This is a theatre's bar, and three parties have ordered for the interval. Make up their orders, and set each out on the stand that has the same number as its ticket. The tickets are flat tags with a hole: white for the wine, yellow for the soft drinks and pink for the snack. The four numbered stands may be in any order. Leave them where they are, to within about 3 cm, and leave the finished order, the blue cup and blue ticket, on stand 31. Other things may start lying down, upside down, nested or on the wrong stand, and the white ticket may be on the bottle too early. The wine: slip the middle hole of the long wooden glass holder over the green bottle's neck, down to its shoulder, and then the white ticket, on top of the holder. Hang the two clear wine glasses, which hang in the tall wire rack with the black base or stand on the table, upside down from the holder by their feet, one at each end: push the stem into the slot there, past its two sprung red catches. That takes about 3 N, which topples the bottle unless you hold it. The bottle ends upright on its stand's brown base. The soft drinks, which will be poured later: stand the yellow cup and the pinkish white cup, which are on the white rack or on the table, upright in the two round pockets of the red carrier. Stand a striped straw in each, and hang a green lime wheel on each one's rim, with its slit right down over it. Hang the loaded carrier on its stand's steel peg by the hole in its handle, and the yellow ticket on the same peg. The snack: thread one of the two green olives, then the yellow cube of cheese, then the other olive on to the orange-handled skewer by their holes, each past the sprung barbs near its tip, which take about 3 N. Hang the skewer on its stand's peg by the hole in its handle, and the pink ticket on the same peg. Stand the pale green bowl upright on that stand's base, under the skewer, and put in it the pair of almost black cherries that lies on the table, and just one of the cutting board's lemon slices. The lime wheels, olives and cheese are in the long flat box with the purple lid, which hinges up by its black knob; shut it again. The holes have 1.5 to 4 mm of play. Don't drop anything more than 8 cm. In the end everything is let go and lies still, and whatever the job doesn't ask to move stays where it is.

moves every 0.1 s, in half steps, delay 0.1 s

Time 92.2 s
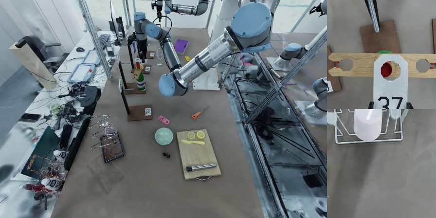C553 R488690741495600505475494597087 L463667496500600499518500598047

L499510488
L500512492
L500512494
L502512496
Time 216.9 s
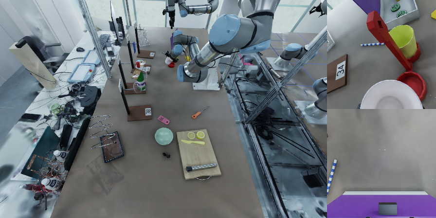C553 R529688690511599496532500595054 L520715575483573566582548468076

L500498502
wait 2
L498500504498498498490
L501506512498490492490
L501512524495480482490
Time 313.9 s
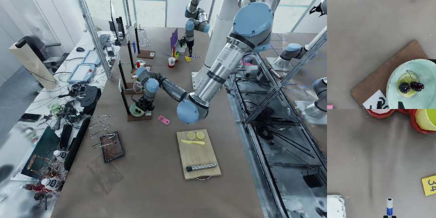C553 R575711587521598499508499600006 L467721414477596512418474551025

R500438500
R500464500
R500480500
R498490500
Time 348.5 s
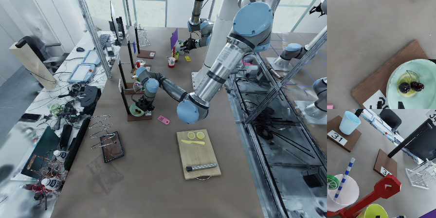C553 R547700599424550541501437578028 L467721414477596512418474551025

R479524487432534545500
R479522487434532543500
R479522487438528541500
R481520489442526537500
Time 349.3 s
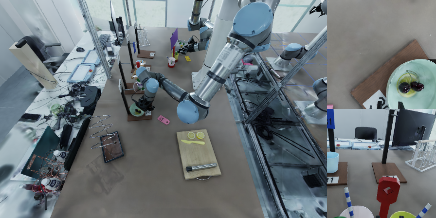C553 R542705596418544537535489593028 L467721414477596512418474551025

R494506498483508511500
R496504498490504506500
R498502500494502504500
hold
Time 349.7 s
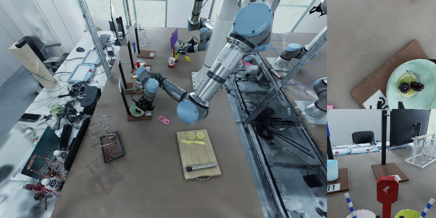C553 R542706596417542536539499592028 L467721414477596512418474551025

hold
hold
hold
hold
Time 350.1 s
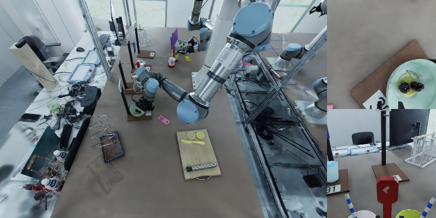C553 R541706596417542536540500592028 L467721414477596512418474551025

R490506504500500498513
R480510507500500498513
R472514509500500498513
R467516512500500500512
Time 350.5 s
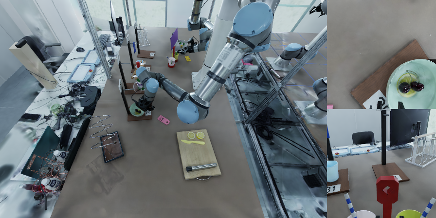C553 R541706596417542536539500592034 L467721414477596512418474551025

R463518514
R461520516
R459520516
R461520516
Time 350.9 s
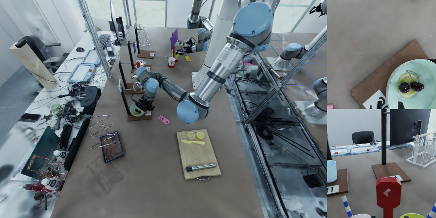C553 R537709598417542536539500592041 L467721414477596512418474551025

R459520516
R459520516
R459518516
R469514512500500500460
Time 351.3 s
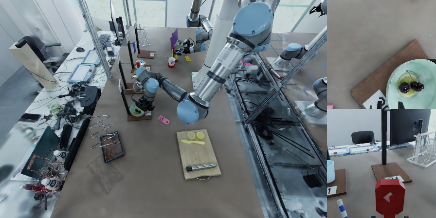C553 R532711600417542536539500592041 L467721414477596512418474551025

R478508509500500500460
R488504505500500500460
R494502502
R496500500500500500476
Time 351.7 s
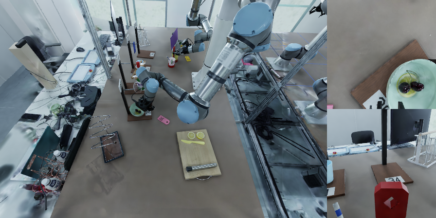C553 R529713601417542535539500592020 L467721414477596512418474551025

R498500500500500500484
R498500500500500500484
R498500500500500500484
hold
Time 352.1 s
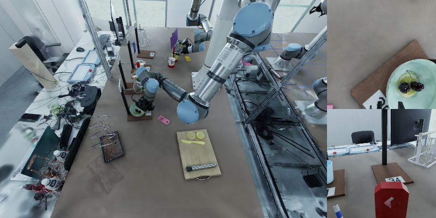C553 R529713601416542535539500592017 L467721414477596512418474551025

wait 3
R500482502
R500462500
R500426502
R500396500
R502374498
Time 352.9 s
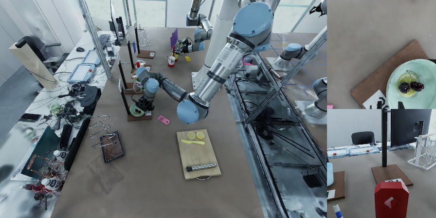C553 R528709601416542536539500592017 L467721414477596512418474551025

R502360498
R502372498
R502386498
R502418500
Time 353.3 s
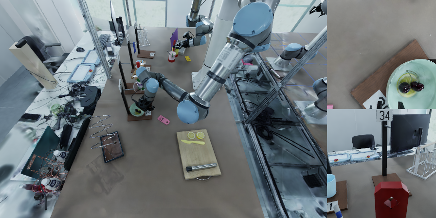C553 R529693601416542536539500592017 L467721414477596512418474551025

R500448500
R500470500
R500484498
R500492498
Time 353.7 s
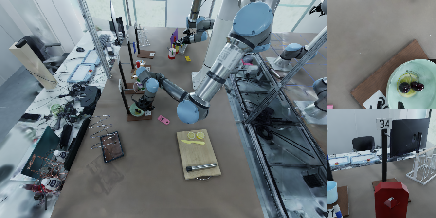C553 R529686601416542536539500592017 L467721414477596512418474551025

R502494498
hold
hold
hold
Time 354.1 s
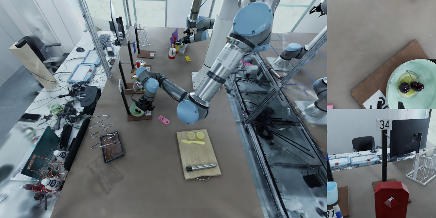C553 R529685601416542535539500592017 L467721414477596512418474551025

hold
R496504500
R488512503502502498490
R476522505502504496490
R458534510502506494490
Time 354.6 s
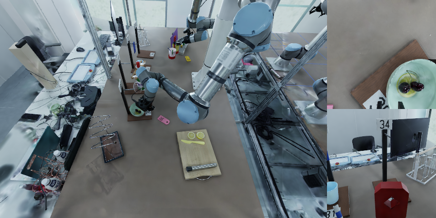C553 R528685601417542535539500592017 L467721414477596512418474551025

R441546513502508492490
R425554518500508492490
R409560522500506490490
R395562527498506490490
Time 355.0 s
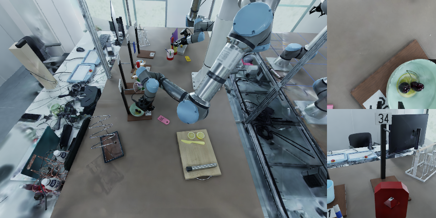C553 R522690602419545538542499591017 L467721414477596512418474551025

R385560532498502490490
R380556536498500490490
R380548540498498492490
R384540542498496494490
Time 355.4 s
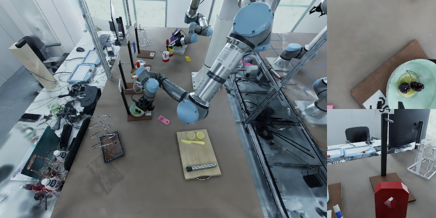C553 R509697605422549539543498590017 L467721414477596512418474551025

R394532541496494494490
R410524538498494496490
R433516531498494498490
R455510522
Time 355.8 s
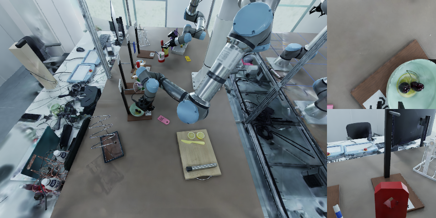C553 R497701609422552536542499591017 L467721414477596512418474551025

R473506515
R485504511
R492502508
R496502506
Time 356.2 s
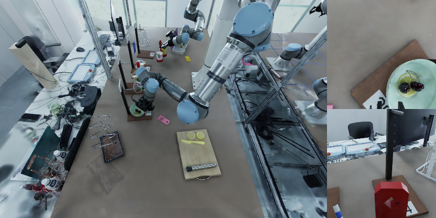C553 R493702611422552535540499592017 L467721414477596512418474551025

R498502506
R498502504
hold
hold
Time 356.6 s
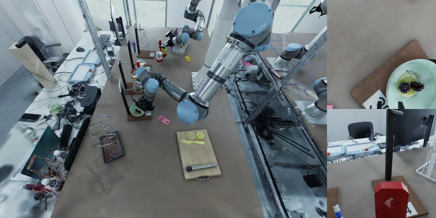C553 R492702612422552535540499592017 L467721414477596512418474551025

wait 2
R496500500
R484502505
R467502514498496500490
R443504525498494500490
R422502538496490500490
R402498553498486500490
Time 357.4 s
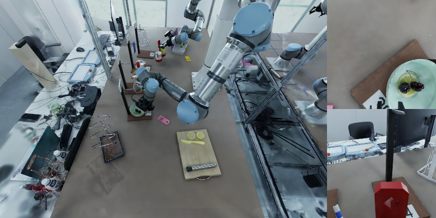C553 R489703613421552534539499592017 L467721414477596512418474551025

R387492566498482502490
R378484576498478506490
R376474586500476508490
R378464594501474512490
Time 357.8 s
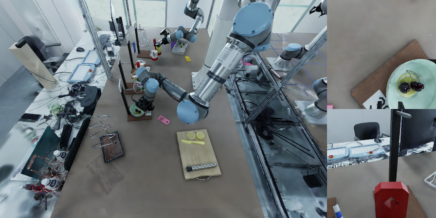C553 R474702622418551527532501595017 L467721414477596512418474551025

R387454598503474514490
R399448597505474514490
R414448590505476514490
R434452579505480514490
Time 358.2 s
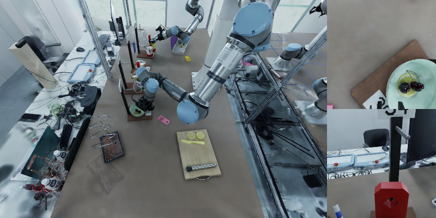C553 R462697632414547519523501597017 L467721414477596512418474551025

R453462560504484510490
R472474539502490508490
R483484523502494504490
R493492510
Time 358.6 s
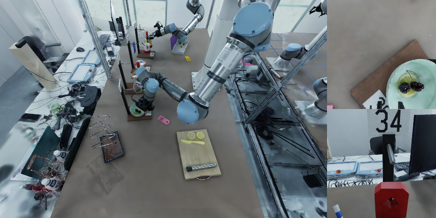C553 R455692640411543514515500599017 L467721414477596512418474551025

R496496504
hold
hold
hold
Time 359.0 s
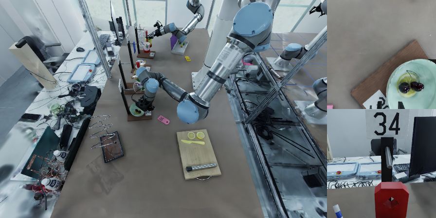C553 R455692641410542513515500599017 L467721414477596512418474551025

R492480500
R486460503
R482456503500500502490
R478456499
R480468499
R482478499
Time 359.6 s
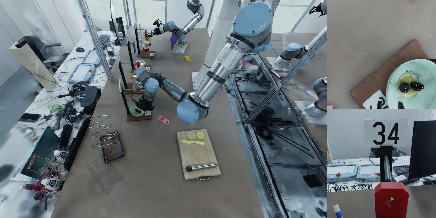C553 R453688641410542514515500599017 L467721414477596512418474551025

R486486499
R488490499
R488496499
R490498498
